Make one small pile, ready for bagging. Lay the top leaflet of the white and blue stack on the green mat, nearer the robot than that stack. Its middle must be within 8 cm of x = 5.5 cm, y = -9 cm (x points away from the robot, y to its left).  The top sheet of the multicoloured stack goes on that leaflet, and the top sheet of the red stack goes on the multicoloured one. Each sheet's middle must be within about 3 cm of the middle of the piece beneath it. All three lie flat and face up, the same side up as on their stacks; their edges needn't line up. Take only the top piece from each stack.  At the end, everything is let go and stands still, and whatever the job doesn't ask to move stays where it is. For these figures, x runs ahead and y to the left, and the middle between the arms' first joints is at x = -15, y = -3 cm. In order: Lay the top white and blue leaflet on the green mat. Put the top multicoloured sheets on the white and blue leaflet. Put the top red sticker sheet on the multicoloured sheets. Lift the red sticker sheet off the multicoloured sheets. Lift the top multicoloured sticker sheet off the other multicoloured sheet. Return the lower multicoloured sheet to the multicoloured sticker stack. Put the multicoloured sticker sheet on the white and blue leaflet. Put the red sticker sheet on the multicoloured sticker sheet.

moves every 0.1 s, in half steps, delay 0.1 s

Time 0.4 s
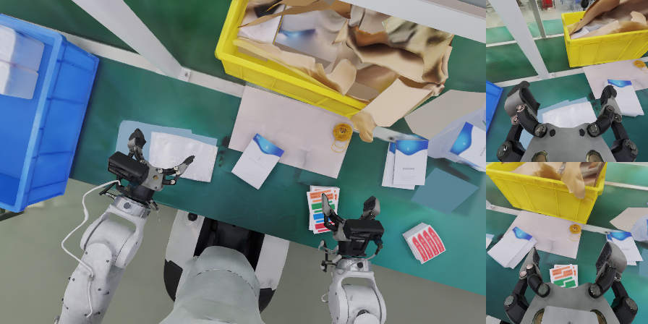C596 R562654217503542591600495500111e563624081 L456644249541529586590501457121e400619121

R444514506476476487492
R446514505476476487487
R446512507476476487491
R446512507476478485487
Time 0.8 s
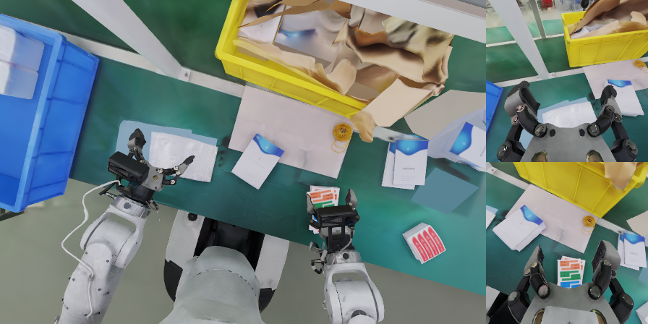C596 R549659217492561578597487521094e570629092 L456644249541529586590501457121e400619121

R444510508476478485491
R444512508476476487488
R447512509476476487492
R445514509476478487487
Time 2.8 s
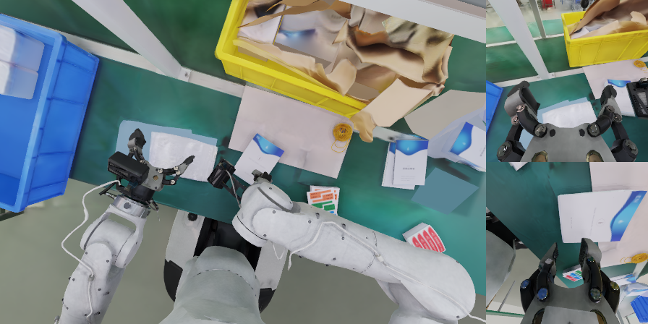C596 R505677217497600503555499583041e579606186 L456644249541529586590501457121e400619121

R483512504
R484510502498498499500e481476521
R485510499498496499500e481468525
R493506506
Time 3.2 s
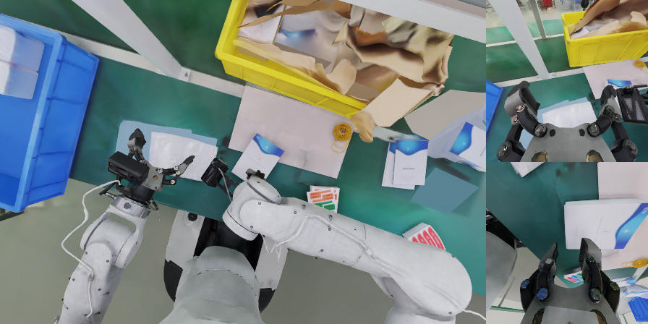C596 R502680217497600501554501584041e575603189 L456644249541529586590501457121e400619121

R490506502499498496500
R488506501497498497500e480474519
R492506500e484466520
R502500508
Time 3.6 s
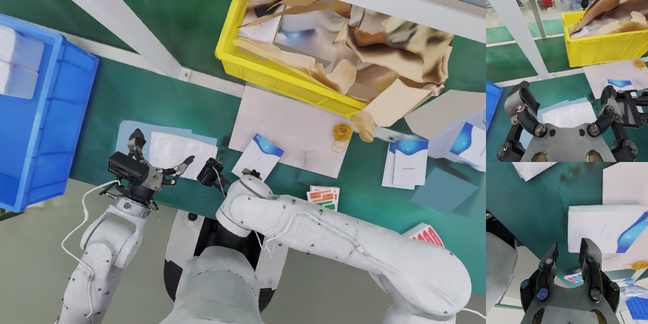C596 R500681217499600499553501585041e572599193 L456644249541529586590501457121e400619121

R503500503
hold
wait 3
R500504502
R501508504
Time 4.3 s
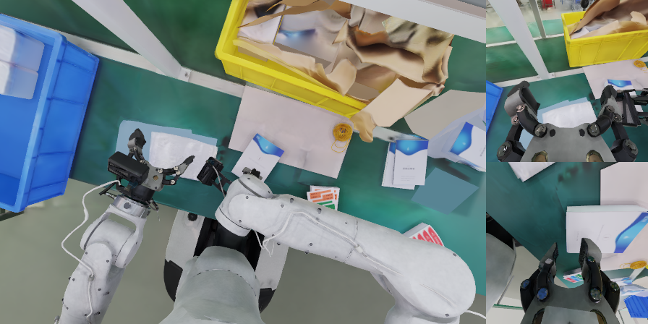C596 R500681217499600500553500585041e571597194 L456644249541529586590501457121e400619121

R501510504
R501512504e494476510
R503512503e493472512
R508508508
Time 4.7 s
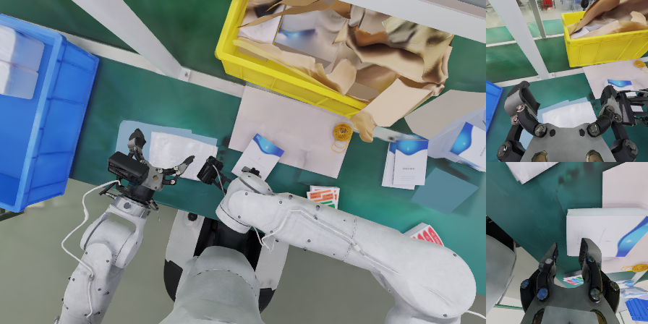C596 R500683218499600500553501585041e570596195 L456644249541529586590501457121e400619121

R503506503
R500506500
R500506500
R500506500e496484507
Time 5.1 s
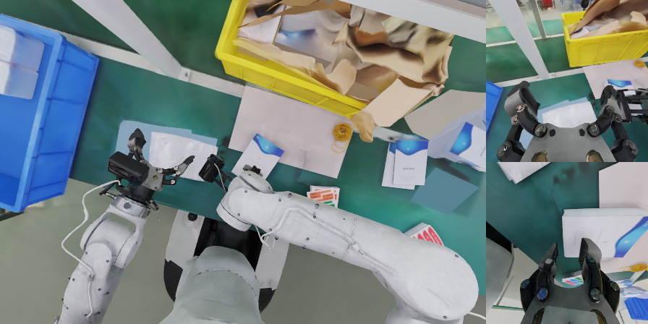C596 R501684219500600500553500585041e570594195 L456644249541529586590501457121e400619121

R500506498e494480508
R500500500
hold
hold
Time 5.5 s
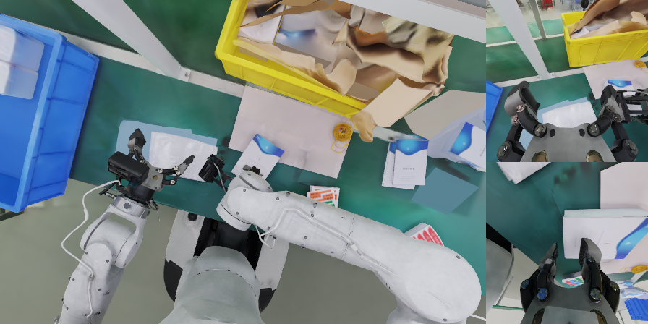C596 R500685219499600500553500585041e569592196 L456644249541529586590501457121e400619121

hold
R500494500500500500488
R500488500500500500488
R500490500500500500472
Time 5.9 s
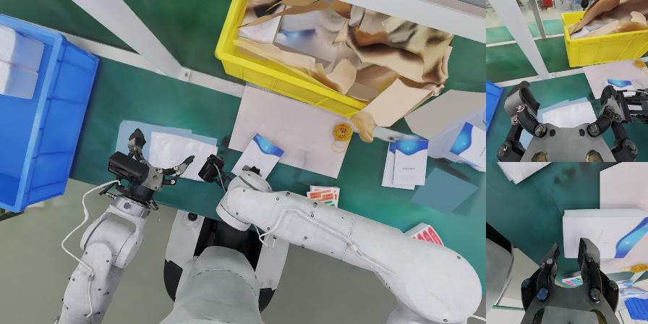C596 R500684219500600500553500585033e569592196 L456644249541529586590501457121e400619121

R500496500500500500477
R502498500500500500488
hold
hold
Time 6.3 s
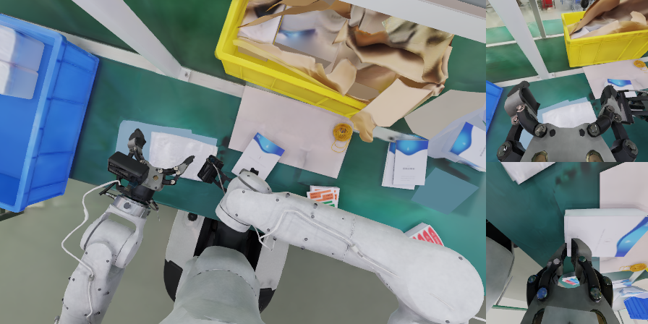C596 R500683219500600500553500585007e569591197 L456644249541529586590501457121e400619121

hold
hold
hold
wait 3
R500500500500500500510
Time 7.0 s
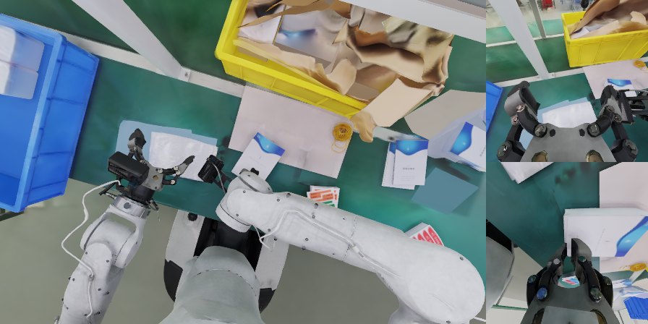C596 R500683219500600500553500585007e569591196 L456644249541529586590501457121e400619121

R500500500500500500510
R500500500500500500507
hold
hold
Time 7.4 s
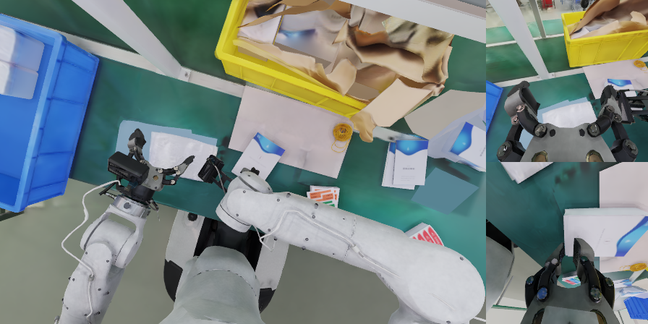C596 R500683219500600500553500585016e569591196 L456644249541529586590501457121e400619121

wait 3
R500502500
R500502500500500500491
R500502500498500500491
hold
hold
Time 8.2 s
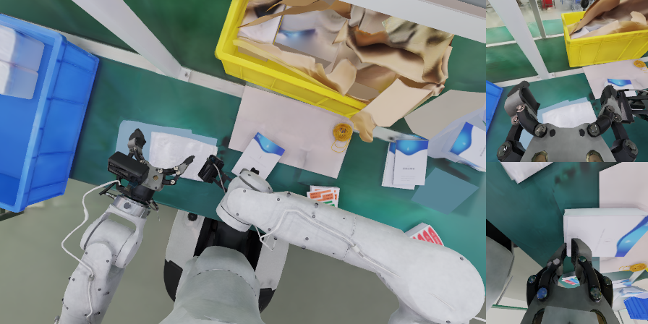C596 R500683219499600500553500585008e569591196 L456644249541529586590501457121e400619121

hold
hold
hold
hold
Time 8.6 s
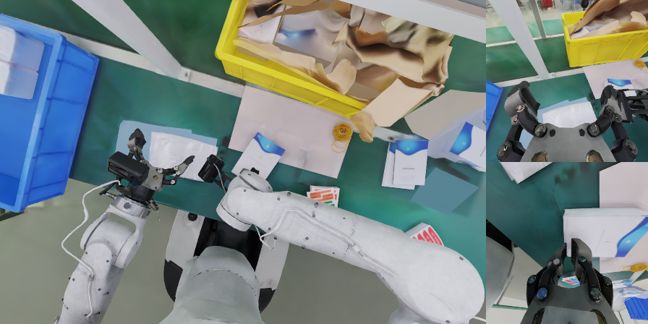C596 R500683219499600499553501585008e569591196 L456644249541529586590501457121e400619121

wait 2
R502470501
R504440501
R511418510
R517412512
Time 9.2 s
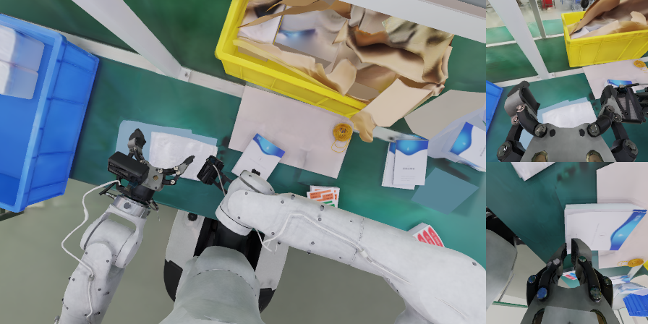C596 R501676218500600498553502585008e571587197 L456644249541529586590501457121e400619121

R527410518e530428497
R534412521e531422492
R542420527
R541428523
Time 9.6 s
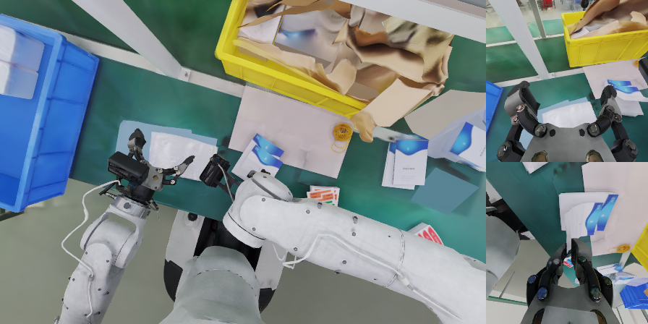C596 R507658221499600498553502585008e577575196 L456644249541529586590501457121e400619121

R524458513
R508486506e505474497
Re498482500
hold
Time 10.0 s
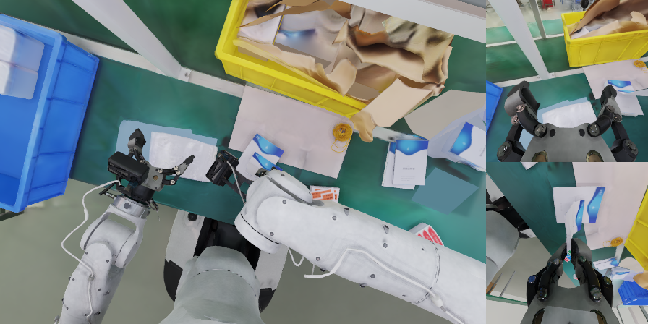C596 R511651223499600499553502585008e580569194 L456644249541529586590501457121e400619121

hold
hold
R525506486
R551512473
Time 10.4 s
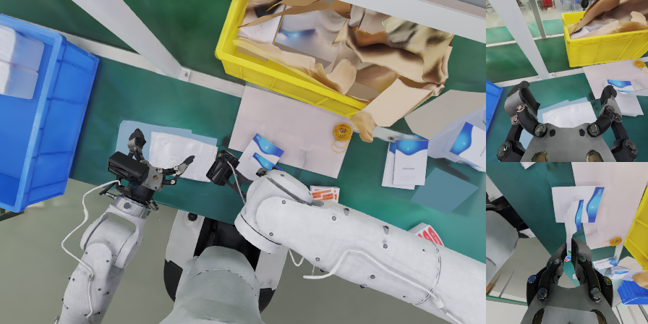C596 R511651223499600499553501585008e581568193 L456644249541529586590501457121e400619121

R561514473
R558514467e547476464
R558516461e546474462
R564516460
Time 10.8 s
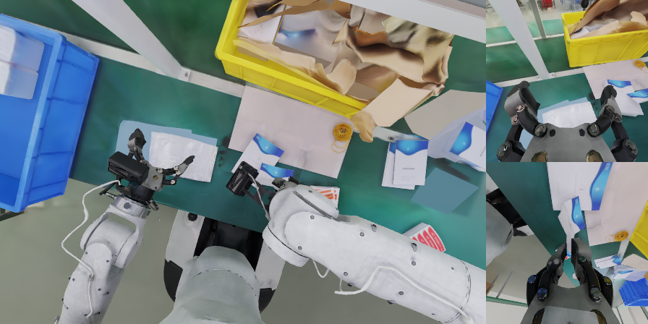C596 R522655216499600499553501585008e590567187 L456644249541529586590501457121e400619121

R541510475
R511514462
R496522443
R496526433
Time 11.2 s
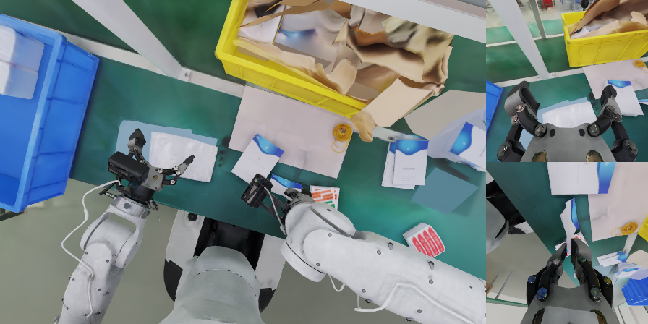C596 R528657209499600500553500585008e596566182 L456644249541529586590501457121e400619121

R483526440
R472528443
R464532439
R475522457
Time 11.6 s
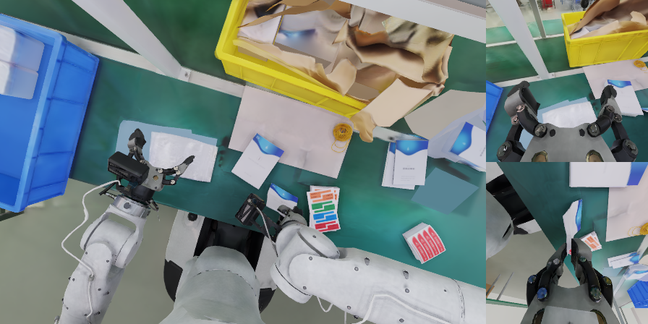C596 R524663197499600500554500584008e595569183 L456644249541529586590501457121e400619121

R479530464
R477544464
R475554450
R483538465
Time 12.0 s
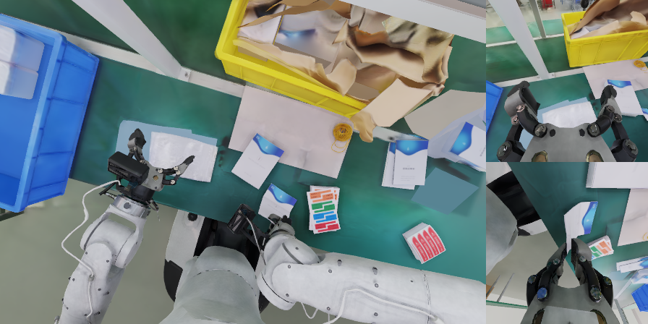C596 R519670189499600500553500585007e591575187 L456644249541529586590501457121e400619121

R487542470
R486554477
R487558472
R490548478
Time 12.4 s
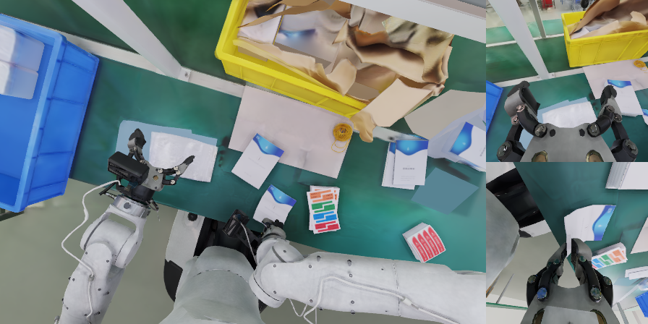C596 R516680184499600500553501585007e586582190 L456644249541529586590501457121e400619121

R494538485
R496532491
R499528494e497530495
R499524494e501526494
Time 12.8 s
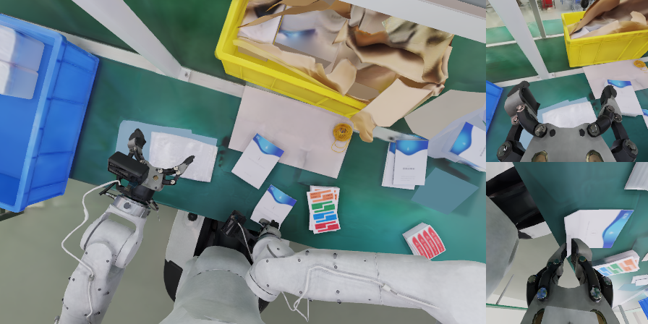C596 R514688181499600500552501585007e583588190 L456644249541529586590501457121e400619121

R501520496
R501516498
R500516498
R500516498
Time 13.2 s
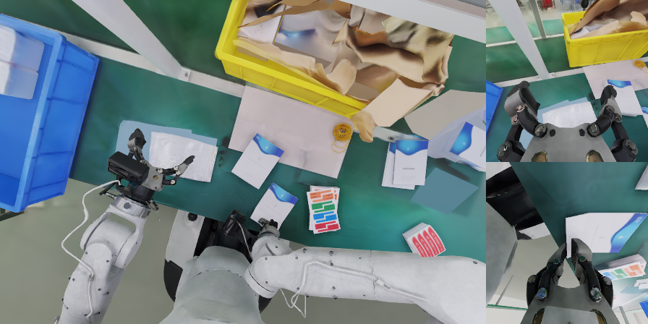C596 R514691180499600499553501585007e583591190 L456644249541529586590501457121e400619121

R500516498
R500510498
R500504500502502500529
R500502502502502500529
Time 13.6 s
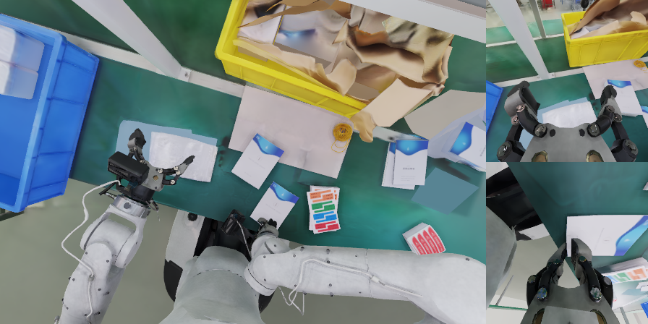C596 R514693180499600500553501585013e582593190 L456644249541529586590501457121e400619121

R500500498500500500518
hold
hold
hold
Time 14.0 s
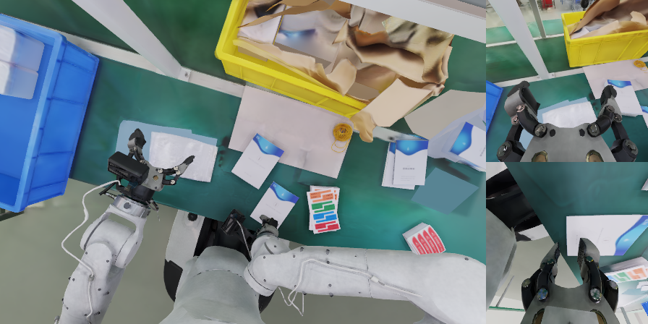C596 R514693180499600500553500585035e583592190 L456644249541529586590501457121e400619121

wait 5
R511468503500502500500
R520434507500506500500
R538438520502514501500
R549454523502520501500
R548474519500530500500
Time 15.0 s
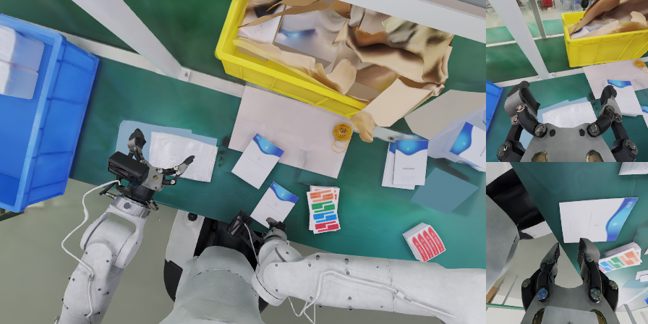C596 R520683181499600500559501581035e589586187 L456644249541529586590501457121e400619121

R537488516500536500500e547510456
R534496514500538500500e542518453
R538498511500536500500
R542498512500536500500
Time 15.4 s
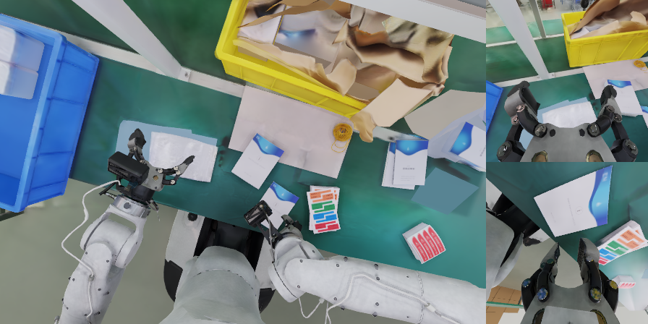C596 R528681184500600500577500564035e599586178 L456644249541529586590501457121e400619121

R543500514500538500500
R540500513500538502505
R536502514500538502505
R545504516500534500500
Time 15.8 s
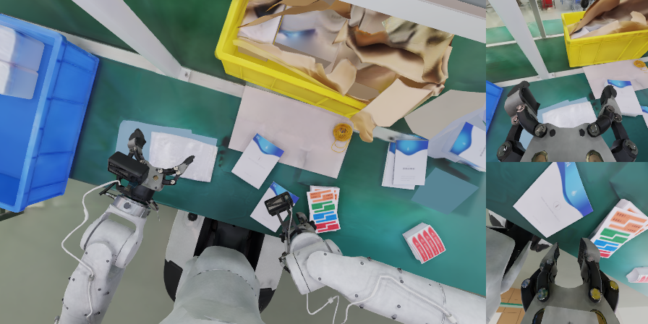C596 R536680187499600500591501541038e606587169 L456644249541529586590501457121e400619121

R549506517500528500500
R538504513500520500500e519508460
R530506511500510500500e513510470
R527510508500506500500
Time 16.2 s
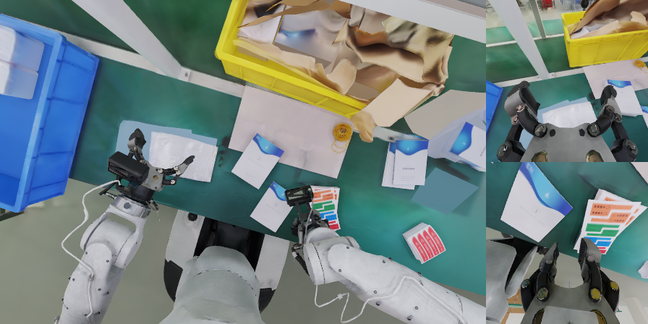C596 R544681190499600501597501526039e610588161 L456644249541529586590501457121e400619121

R529510507500508498500
R522506507
R518504508
R516504506500504500500
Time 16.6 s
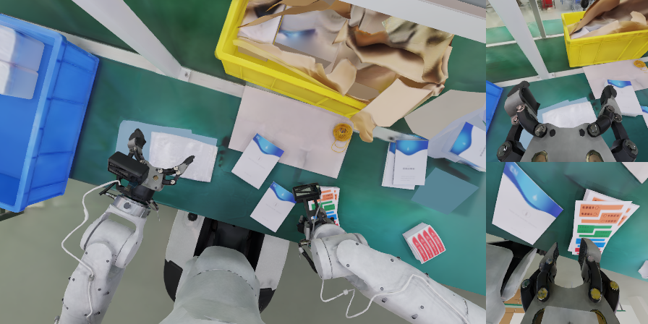C596 R548683191500600500597500522039e612588158 L456644249541529586590501457121e400619121

R518506506
R516506506500504500500
R516504504
R511502503
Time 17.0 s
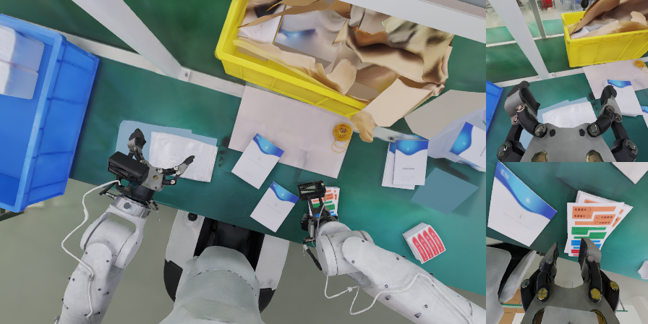C596 R551684192500600500598500521039e612588156 L456644249541529586590501457121e400619121

R507502502
R504500501
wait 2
R502504501
R504510501
R504512499
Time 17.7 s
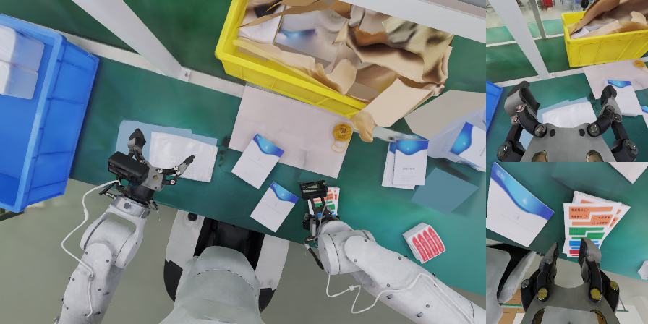C596 R552684192500600500598500520039e612588155 L456644249541529586590501457121e400619121

R503514497
R503514497
R503514497
R501510498
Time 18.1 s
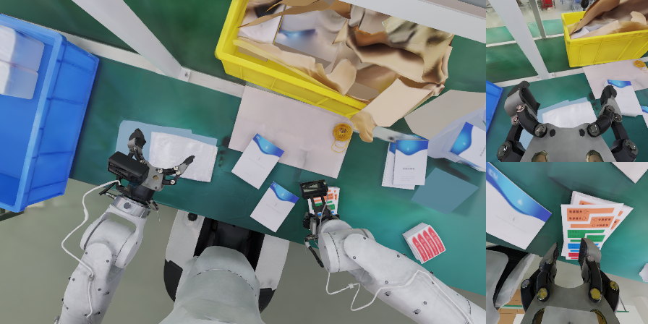C596 R553687192500600501598500520039e612589155 L456644249541529586590501457121e400619121

R500508498
R498506499
R500506498
R500506500
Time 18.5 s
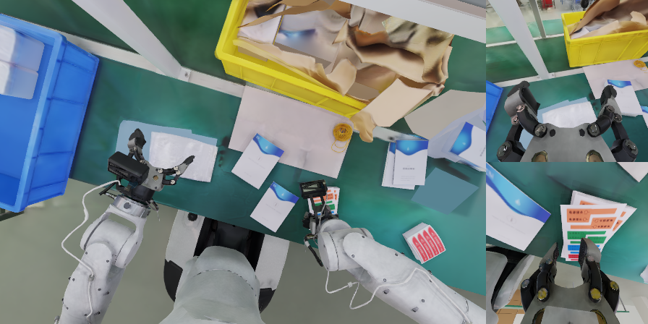C596 R553688192500600500598500520039e612589155 L456644249541529586590501457121e400619121

R500506500
R500506500
R500506498
R500508498
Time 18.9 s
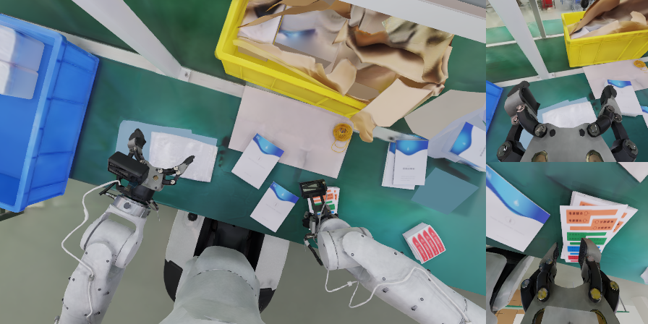C596 R553689192500600500598500520039e612590155 L456644249541529586590501457121e400619121

R500500500
R500500500
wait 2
R500494500500500500489
R500488500500500500489
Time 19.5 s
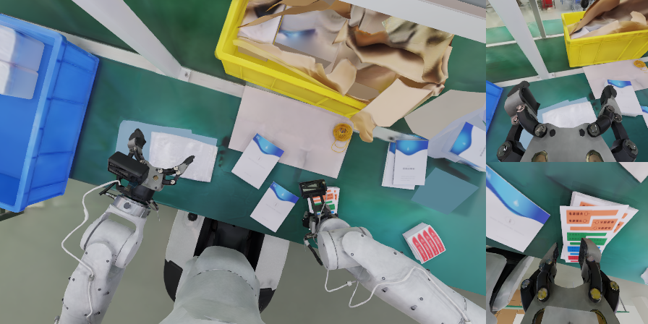C596 R553689192500600500598500520038e612590155 L456644249541529586590501457121e400619121

R500492500500500500472
R500498500500500500477
R500498500500500500488
hold
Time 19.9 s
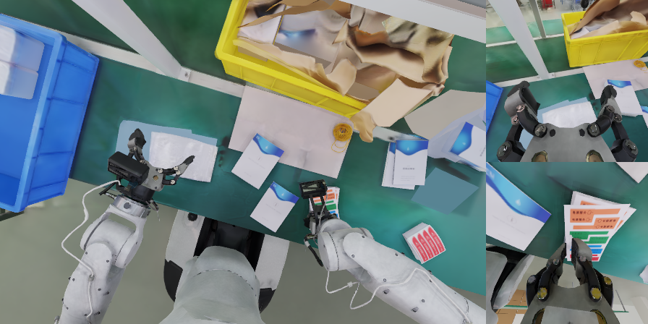C596 R553688192500600500598500520009e612589155 L456644249541529586590501457121e400619121

hold
hold
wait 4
R500464502
R501426506500498500500
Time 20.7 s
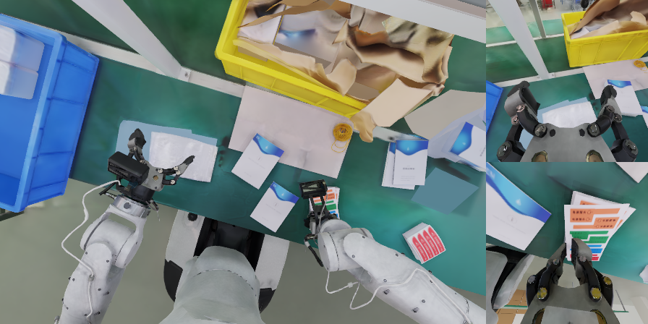C596 R553686191500600500598500520008e612588155 L456644249541529586590501457121e400619121

R502404518502490501500
R504400524502484501500
R504440517504490499500
R503482512
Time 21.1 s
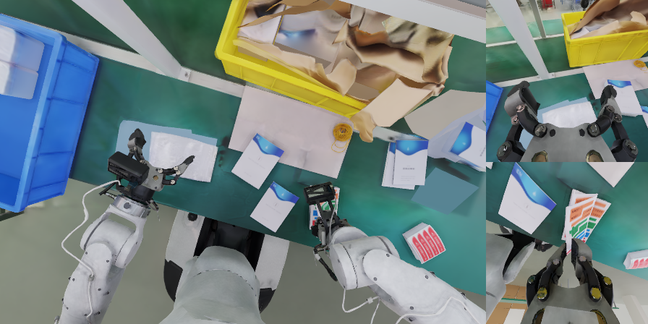C596 R553669194499600500596501527008e614581153 L456644249541529586590501457121e400619121

hold
hold
R471504509500492500500
R443506518500484500500
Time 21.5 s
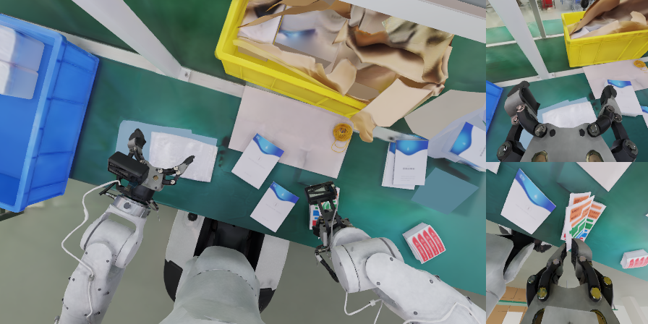C596 R553668195500600501596500528008e614580154 L456644249541529586590501457121e400619121

R436506518500482500500
R437510511500482500500
R430512507498482500500
R425514506498480500500
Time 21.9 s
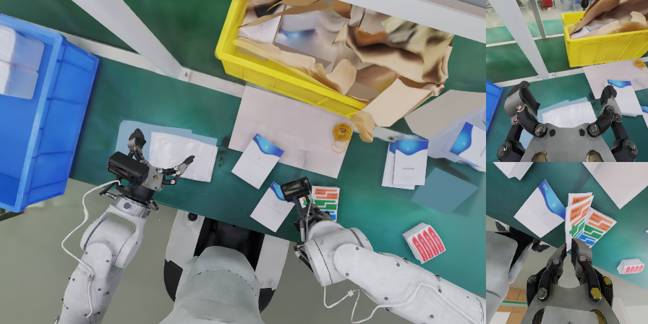C596 R540669198500600501592500539008e608582167 L456644249541529586590501457121e400619121

R453508503500488502500
R460514487500494500500
R449524476500494500500
R434530467498490500500
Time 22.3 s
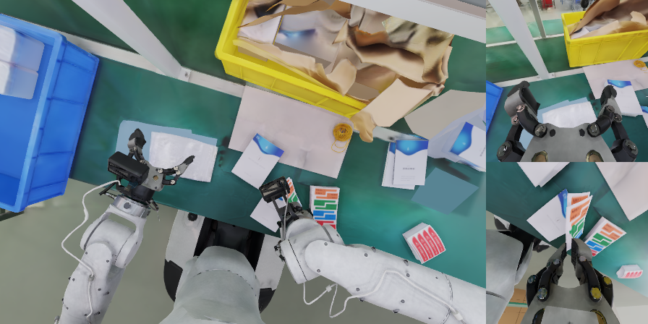C596 R528673196500600501588500547008e600586176 L456644249541529586590501457121e400619121

R459520477498494500500
R469532481
R469548483
R465550476
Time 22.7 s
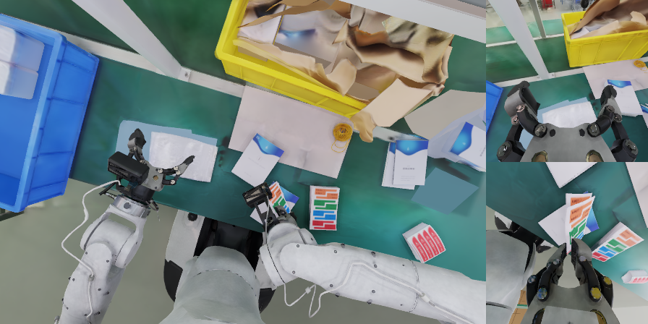C596 R521678193500600501587500548008e595591181 L456644249541529586590501457121e400619121

R472538480
R480534486
R488532493e490534494
R492528494e494530491
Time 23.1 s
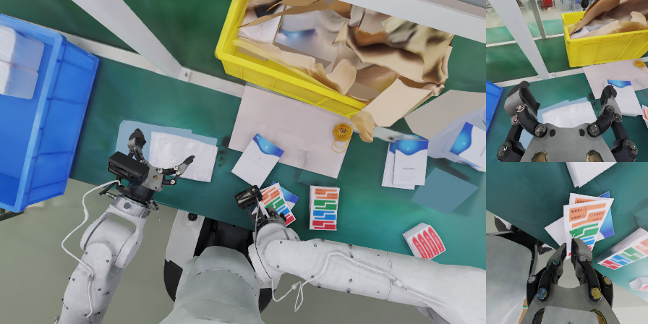C596 R517686190500600501587500549008e590597183 L456644249541529586590501457121e400619121

R492522492
R493516496
R493516496
R493516496
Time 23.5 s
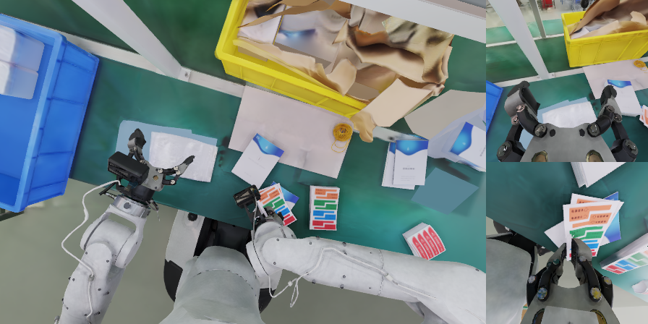C596 R516690189500600500587500549008e589601181 L456644249541529586590501457121e400619121

R495516495
R495514497
R495510497500498500529e498516492
R496504499500498500529e500512492
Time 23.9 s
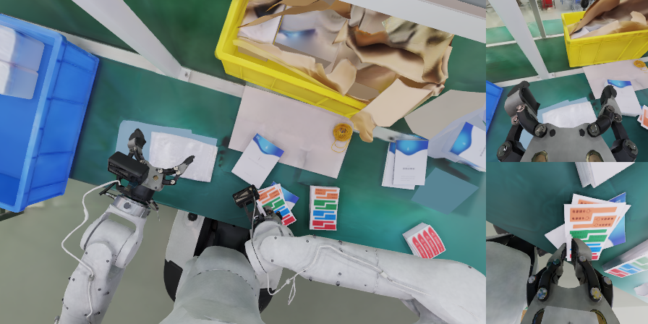C596 R515692189500600500587500549013e588603181 L456644249541529586590501457121e400619121

R497502497499500502519
hold
hold
hold
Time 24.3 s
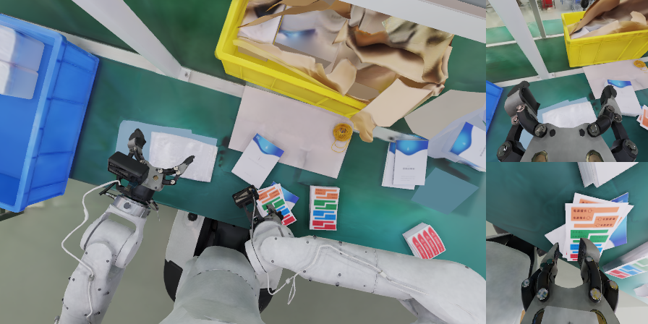C596 R515693189499600500587501549036e589604180 L456644249541529586590501457121e400619121

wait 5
R504466499
R510430500
R541422498
R570430493
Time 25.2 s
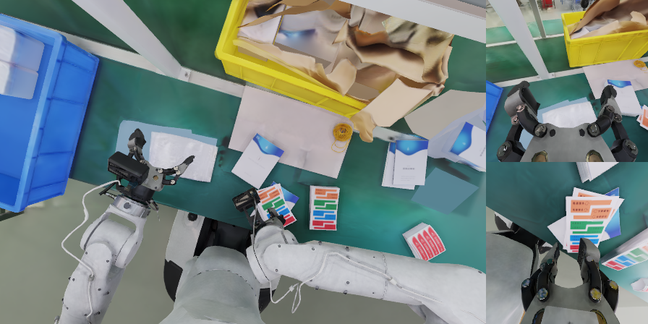C596 R517684188499600500587501550036e592600179 L456644249541529586590501457121e400619121

R580460489
R576484490501500498500
R575496486
R573496486500498500500
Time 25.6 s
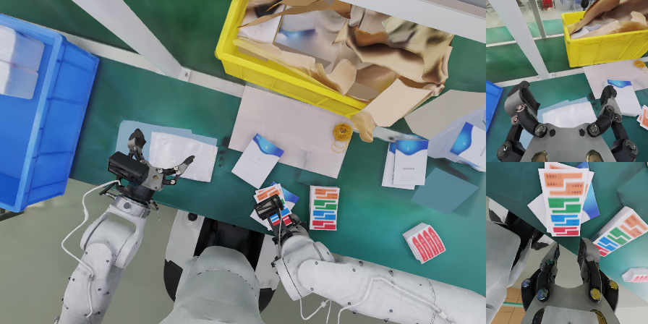C596 R531677186499600500586501550036e604591169 L456644249541529586590501457121e400619121

R575498486
R575500488
R573500486500502498506
R573500486500502498506
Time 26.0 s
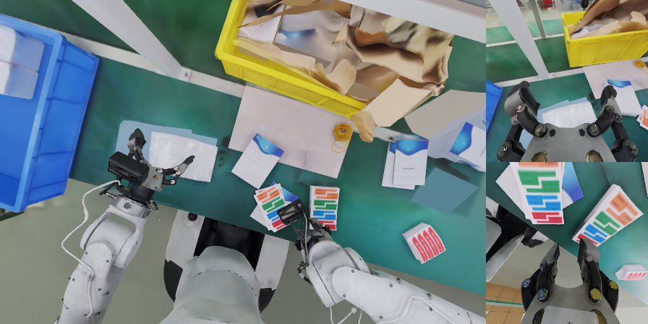C596 R548677183499600500585501552038e614585152 L456644249541529586590501457121e400619121

R573500486e523488410
R575498488500500500500e516490407
R572500484
R573500486
